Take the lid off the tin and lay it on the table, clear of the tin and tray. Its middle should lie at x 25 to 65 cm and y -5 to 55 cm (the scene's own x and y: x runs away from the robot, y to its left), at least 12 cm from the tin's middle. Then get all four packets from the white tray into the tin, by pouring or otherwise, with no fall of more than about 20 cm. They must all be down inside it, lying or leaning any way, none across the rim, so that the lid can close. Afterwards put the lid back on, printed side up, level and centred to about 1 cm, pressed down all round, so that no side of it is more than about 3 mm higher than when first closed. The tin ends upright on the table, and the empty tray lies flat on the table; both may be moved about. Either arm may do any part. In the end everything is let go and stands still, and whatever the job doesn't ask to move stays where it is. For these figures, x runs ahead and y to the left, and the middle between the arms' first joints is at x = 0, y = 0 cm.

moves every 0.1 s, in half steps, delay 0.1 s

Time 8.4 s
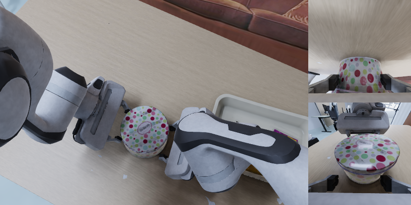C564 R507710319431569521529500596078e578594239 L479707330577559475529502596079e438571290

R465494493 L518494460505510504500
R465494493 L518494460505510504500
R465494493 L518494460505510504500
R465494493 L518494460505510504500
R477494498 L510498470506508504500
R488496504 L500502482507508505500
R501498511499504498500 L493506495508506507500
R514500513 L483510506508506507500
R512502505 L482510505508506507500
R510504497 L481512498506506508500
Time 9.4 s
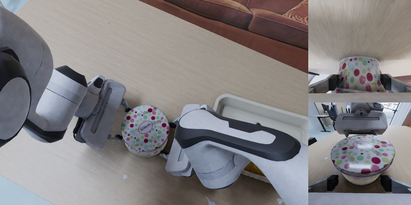C564 R508709322432569523530499595078e578595239 L480707332577559476529501596079e438571290

R502502490 L480514492505506509500
R496502488 L483514488505506509500
R495502487 L482514487505506509500
R495502487 L482514487504506507500
R496502488 L482514487504506507500
R496502488 L482514487504506507500
R496502488 L483512488504506507500
R496502488 L483512488504506507500
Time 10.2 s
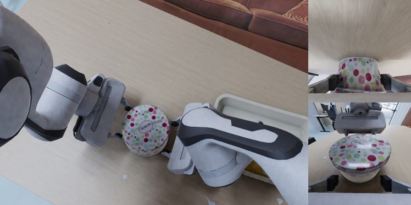C564 R509709322432569523531499595078e578595239 L479707333577559476529501596079e438572291

R495502487 L485510488504506507500
R496502488 L486510487505506506500
R496500488 L486508487505506506500
R498500487 L486508487505506506500
R499500489 L486508487504506507500
R499500489 L488508486504506507500
R499500489 L488508486503506505500
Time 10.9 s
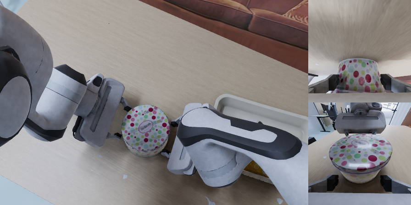C564 R509710322432569523530499595078e577595239 L479707333577560477529501596079e438572291

R499500489 L488508486503506505500
R499500489 L488508486503506505500
R499500489 L488508486503506505500
R500500491 L488508486503506505500
R501498493 L489506488503506505500
R503498496 L492504488503506505500
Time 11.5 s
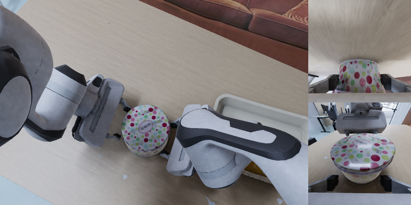C564 R508710321431569522531500595078e577595239 L478708332576560476530501595079e438572291

R504496498 L495502491
R504496500 L499500494
R504496500 L501498493
R504496500 L502498495
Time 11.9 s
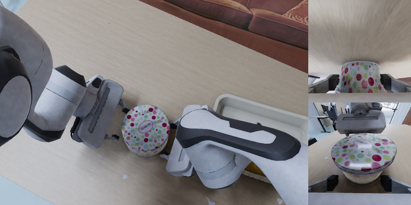C564 R508710321431569522531501595078e577595239 L477709332575561475531500595079e438572291

R500496504 L507498496
R494496510 L513498498
R488496511 L518498495
R481494512 L521496494500502500500
R476492514502498499500 L529494490
R471490515 L533494490498502496500
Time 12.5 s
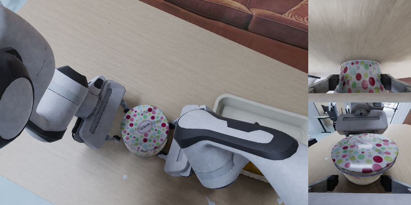C564 R506710321431569521530501595078e577595240 L478709331575562474532500595079e439572291

R474490515 L530492489
R474490515 L530492489
R474490515 L530492489
R476490514 L530492489
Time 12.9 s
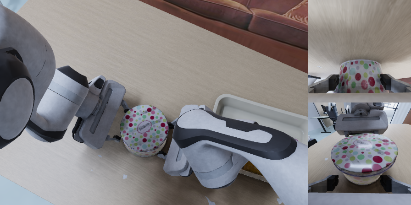C564 R506710321431569521531502595078e577595240 L478709331574562474532500595079e439572291

R476490514 L530492489
R476490514 L530492489
R476490514 L530492489
R476490514 L530492489
R461490515503502501500 L521494489
R447490516503506501500 L511494490498498496500
R434490516504510503500 L500494491498496496500
R424490514504512503500 L493494490497494495500
R429492507501508506500 L502490490501496493500
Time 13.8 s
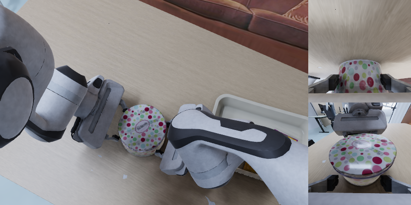C564 R504710322433570523534501594078e576595241 L477709332574562475531500595079e439572291

R435492500496504509500 L516486492504498491500
R438490493487500514500 L532480493513500486500
R436486492478498518500 L542476494523500484500
R437486491480496517500 L544474493520500483500
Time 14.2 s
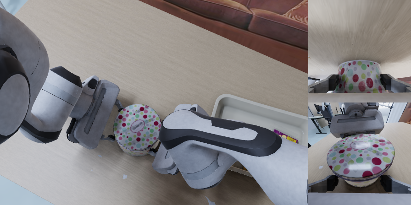C564 R500709322433570524538504593079e574595243 L474709332575562478531496595079e438572291

R440484492473494518500 L544472493525500483500
R440482492469492518500 L546470493529500483500
R443480493465492520500 L546466493535500480500
R444480492463492519500 L547464492537500481500
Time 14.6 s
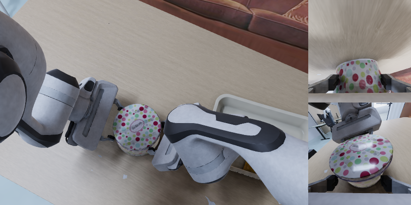C564 R500708322429568517538517591079e573593243 L474709332578560485530483594080e437571290

R444480492463492519500 L547462492539500480500
R445478494463494519500 L547460492541500479500
R445478494461494520500 L546460490543502478500
R447478493462492522500 L546460490542502476500
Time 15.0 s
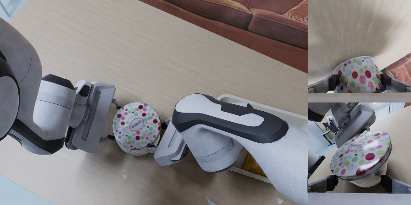C564 R500706322424565505536535586079e570591244 L474707332582558496529464588079e436569288

R447484493471492517500 L547464492528500481500
R445488494481492512500 L547468492516500483500
R448492495490494507500 L548470493509500487500
R447494493495494507500 L550472492507500487500
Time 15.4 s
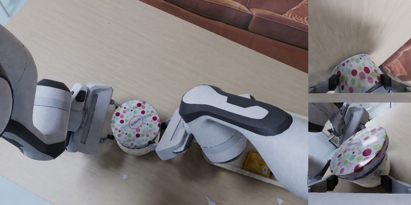C564 R500704322421561498534547581079e569591245 L473706332584555504528452583079e435568287

R447494493495492507500 L550472492504502487500
R447496493495492507500 L550472492504502487500
R447496493495492507500 L550472492504502487500
R447496493495492507500 L550472492503502487500
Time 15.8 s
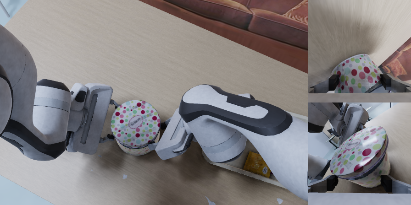C564 R500704322421561498534548581079e569591245 L473706332584555504528451583079e435568287

R490500489498494501500 L510476502503496492500
R531502486501496497500 L470482511503492496500
R537498488512490487500 L466478513492490506500
R537492493523484479500 L468474512480492517500
R529484496534478474500 L477470507468494525500
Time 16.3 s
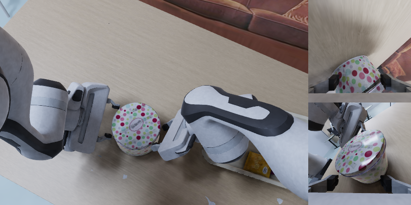C564 R502705321422563497534547582079e568590244 L470706333583556505527453584079e434568287

R524482499540476468500 L490464507463494528500
R515478499542482463500 L499460507460494532500
R507474496544486459500 L505460502458494537500
R502470495545490457500 L508462498457494540500
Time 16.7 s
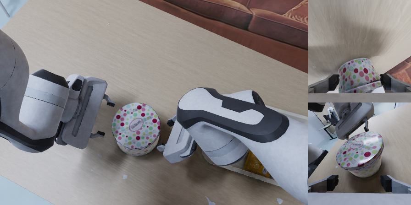C564 R506703322431573502532528590079e565584242 L467703334574567494532473591079e434565283

R501468493547490456500 L508462498457492540500
R504460489530490453500 L506454499475492544500
R507454487511490452500 L503446501495492547500
R509460491503494462500 L504452500502492535500
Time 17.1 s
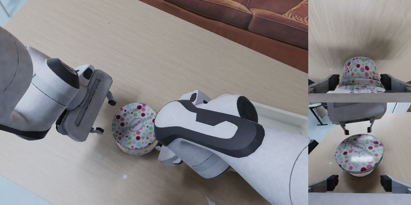C564 R505699322446583514532505594079e557577239 L467699335558580481534497594079e435563278

R509468495503498474500 L505462493503492519500
R508480494501498484500 L500476487502494508500
R511494490500498491500 L493486486500494504500
R511502490 L494490488
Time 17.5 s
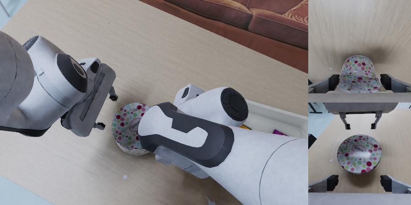C564 R505694323456589515532500595079e547570236 L469695336550585483533499594079e435560272

R507504492 L496490488
R504502494 L499488489
R503502496 L499488489
R503500496 L500488491
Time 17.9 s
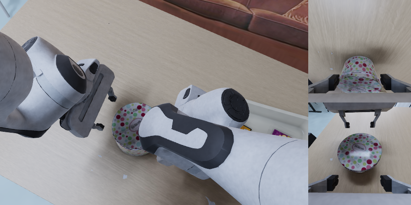C564 R506695322457589515532500595079e547570236 L468696335549585483533499594079e435560272

R503500496 L500488491
R502500495 L500488491
R502500495 L500488491
R502500495 L500488491
R502500495 L500488491
R502500495 L501490493
R503500496 L502494495
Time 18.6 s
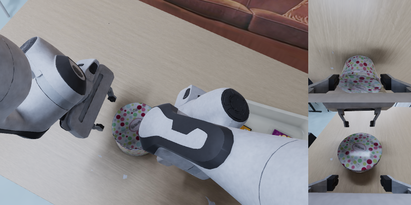C564 R506695322457589514531500595079e547570236 L468695335549586484532500595079e435560271

L501498497
L499500498
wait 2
R494520501505500497500 L498520501506500499500
R491538505513500495500 L499540503513500495500
